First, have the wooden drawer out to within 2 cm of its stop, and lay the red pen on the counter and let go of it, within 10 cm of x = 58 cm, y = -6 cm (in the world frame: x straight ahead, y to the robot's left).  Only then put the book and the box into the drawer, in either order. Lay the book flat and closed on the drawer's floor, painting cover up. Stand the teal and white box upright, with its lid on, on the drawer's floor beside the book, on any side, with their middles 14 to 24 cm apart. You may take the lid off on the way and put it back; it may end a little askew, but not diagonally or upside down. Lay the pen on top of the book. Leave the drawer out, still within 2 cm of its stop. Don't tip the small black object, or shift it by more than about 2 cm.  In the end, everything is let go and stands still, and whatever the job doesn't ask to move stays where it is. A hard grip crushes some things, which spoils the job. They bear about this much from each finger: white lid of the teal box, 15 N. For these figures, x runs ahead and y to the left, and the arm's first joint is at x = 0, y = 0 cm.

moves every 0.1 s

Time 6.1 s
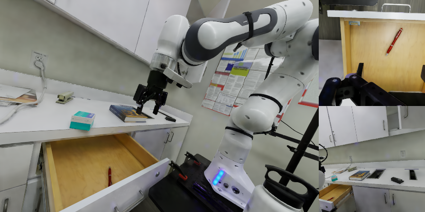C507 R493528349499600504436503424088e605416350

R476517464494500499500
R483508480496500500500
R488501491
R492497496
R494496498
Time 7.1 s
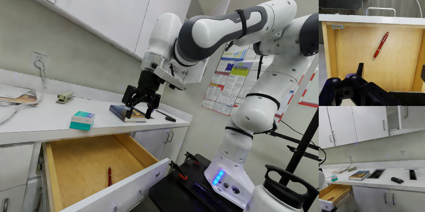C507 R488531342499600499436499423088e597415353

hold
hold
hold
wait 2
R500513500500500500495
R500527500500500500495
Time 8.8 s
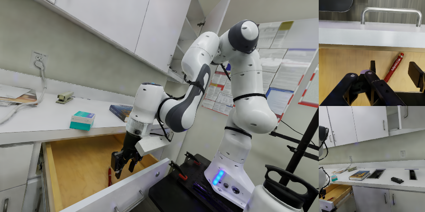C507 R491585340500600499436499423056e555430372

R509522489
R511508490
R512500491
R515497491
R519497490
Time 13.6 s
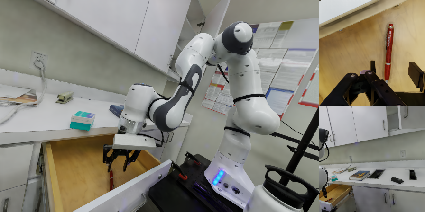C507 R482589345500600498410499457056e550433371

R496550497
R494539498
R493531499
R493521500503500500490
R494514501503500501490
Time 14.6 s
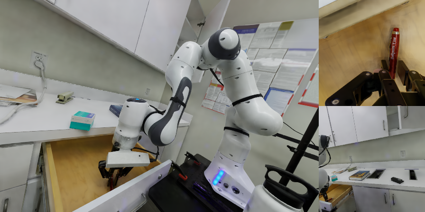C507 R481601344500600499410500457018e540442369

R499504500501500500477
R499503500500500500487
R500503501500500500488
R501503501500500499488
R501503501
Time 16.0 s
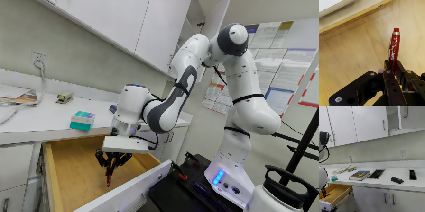C507 R476585342498600498409498459012e549434370

R520393513
R525395518502499498490
R530406534502501498490
R533415549502502498490
R536438569501504497490
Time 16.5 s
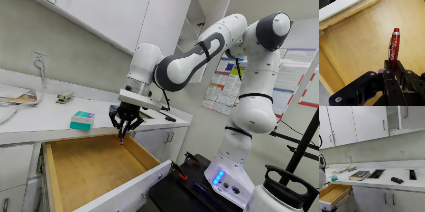C507 R477550350498600500407498462012e574419366

R538456581500506497490
R538477588500507497490
R538490589499507498490
R537496586498507498490
R536498583497508498490
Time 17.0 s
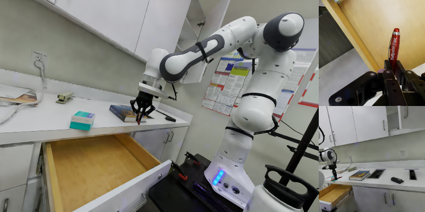C507 R484543381499600502404499472012e586416365

R533497582497508498490
R531496581497508499490
R529496580497507499490
R527496580498507499490
R523496581498507499490
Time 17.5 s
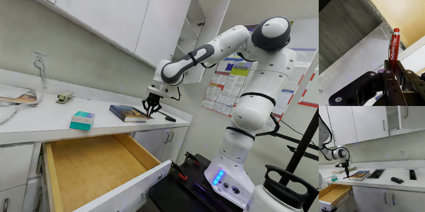C507 R494542418498600502401499488012e587416371

R521497583498506498490
R520499584497506498490
R520500585497506498490
R519500585497506498490
R519500585497506498490
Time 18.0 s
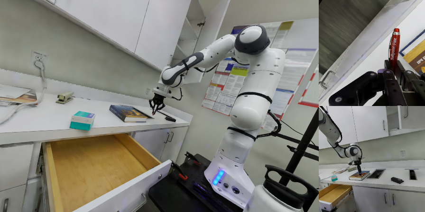C507 R502542452498600503400498501012e583419382

R517504582497506498490
R516508580496506498490
R511526557496503498490
R506543536496500498490
R501548514496498498490
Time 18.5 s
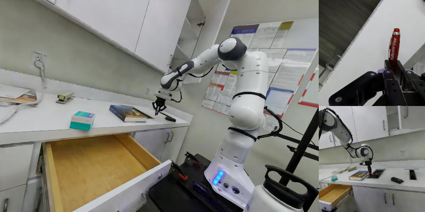C507 R508547476500600502401499510012e577424395

R497545504497497500490
R497534501498497501490
R498524500499497501490
R499512500499497501490
R499503500499497501490
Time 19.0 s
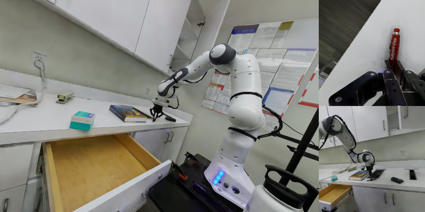C507 R507562477501600501401501510012e572430402

R499498500499497501490
R500497500499497501490
R500498499499497501490
R500498499499497501490
R500498498
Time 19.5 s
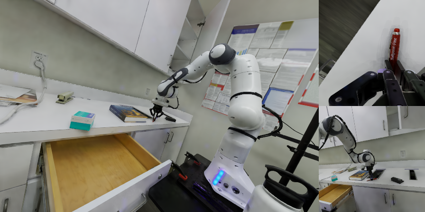C507 R507562477501600501400501509012e571430402

R500498498
R501498498
R501498498
R501498498
R500498498
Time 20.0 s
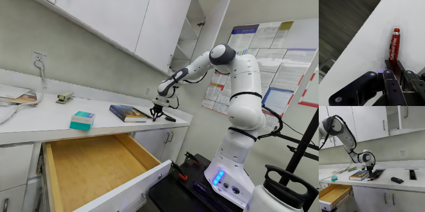C507 R507562477500600500400500507012e572430403

R500498498
R500498498
R500498498
R500498498
R500499498
R501499498
R501500498
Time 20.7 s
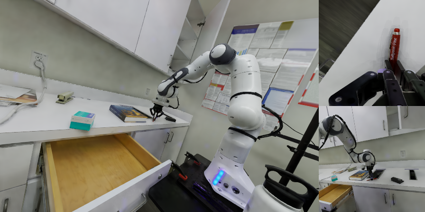C507 R507561477500600500400500507012e572430403

R501500498
R501500498
R501500498
R501500498
R501500498
R501500498
R501500498
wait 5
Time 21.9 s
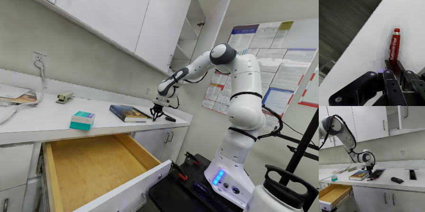C507 R507561477500600500400500507012e572430402

R500500500500500500522
R500500500500500500522
R500500500500500500522
R500500500500500500512
R500486500500500500520
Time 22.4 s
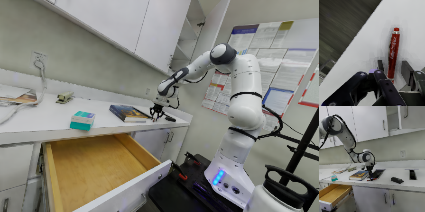C507 R507561477500600500400500507034e573429402

R499472501500500500516
R495449495501500500540
R490432489503499500539
R478437467506497501539
R469449448509496502529
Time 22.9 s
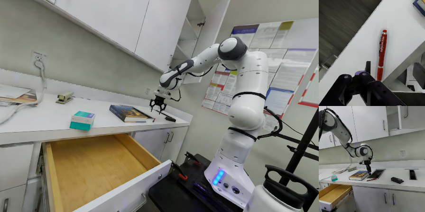C507 R503543472498600502400498504073e577424393

R463472430511495501520
R464488422513495500510
R463497423515495501500
R462500426516495503500
R461499428516494504500
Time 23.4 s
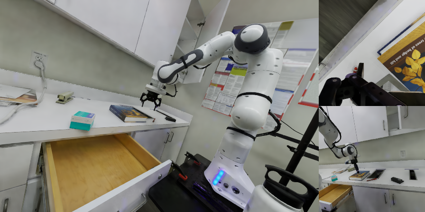C507 R488538441498599514400499495088e581419379

R460498429516494504500
R458496430516494505500
R455495430515494505500
R453496429515494506500
R452496428514494506500
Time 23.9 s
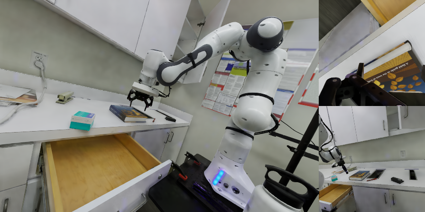C507 R473536411493595531401498484088e580418372

R451497428514494505500
R449498428514494504500
R445498428514494504500
R441500428513494504500
R439501427512494504500
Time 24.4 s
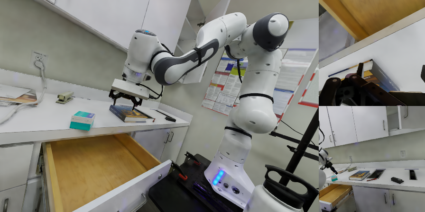C507 R460534381486588546404499473088e573420367

R437502426512494504500
R436504425512494504500
R435506423512494504500
R440522432511496504500
R445538442509497504500
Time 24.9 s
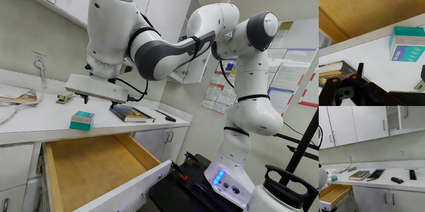C507 R445533353479580557407502464088e557428361

R457552464506499504500
R466558482503500503500
R474544496501501503500
R478526501501501503500
R480511499500500504500
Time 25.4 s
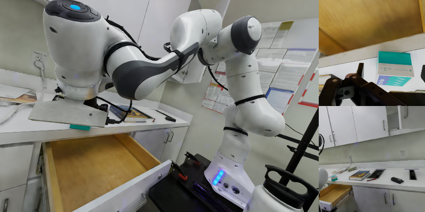C507 R439548347480578560407504463088e545438358

R482503497500500505500
R484503496500500505500
R486504497500500504500
R488506497500500503500
R491507498
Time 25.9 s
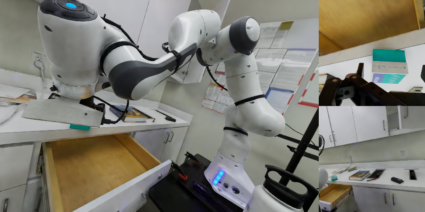C507 R436548347477577560407501464088e544439358

R494506499
R497503499
hold
hold
R500498499
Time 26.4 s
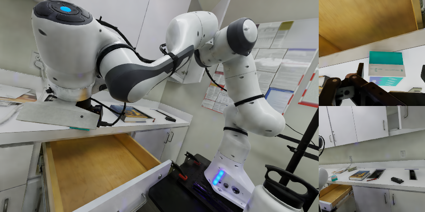C507 R435549346477577560407500464088e542441357

hold
hold
R502499501
R502499501
R502499501
R502499501
R502499501
R502499501
R502499501
R502499501
R502499500
R502499500
R502500500
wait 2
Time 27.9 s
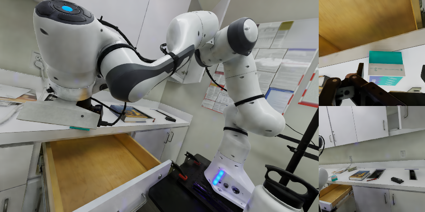C507 R435549346477577560407500464088e542440357

hold
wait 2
R498508508
R495516515
R493523521
R491527522
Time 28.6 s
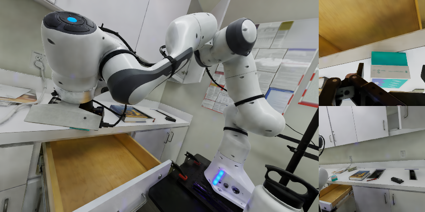C507 R435551350477577560407500464088e542440358

R490527519
R489527516
R489524513
R489522511
R490516506
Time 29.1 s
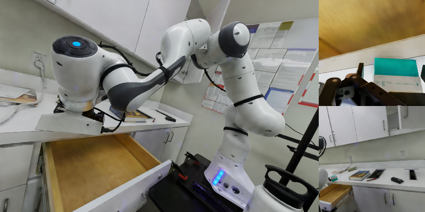C507 R433559357477577560407502463088e540443360

R491512503
R491508500
R491506499
R491506499
R491506499
